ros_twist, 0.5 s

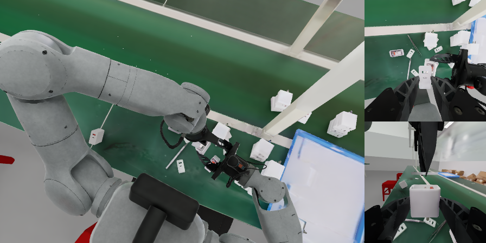R 266 -20 171, 17 98 -14, 99 -16 4, 55. L 264 9 234, 2 -18 -98, -2 -98 18, 23. Camera 79 -28 1014, 26 14 -95, 46 -89 0

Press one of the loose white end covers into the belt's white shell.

right_twist: {linear: {x: 0.000, y: 0.000, z: 0.000}, angular: {x: 0.00, y: 0.00, z: 0.00}}
right_gripper: {position: 0.015}
left_twist: {linear: {x: -0.005, y: -0.015, z: -0.019}, angular: {x: 0.06, y: -0.05, z: -0.19}}
left_gripper: {position: 0.012}
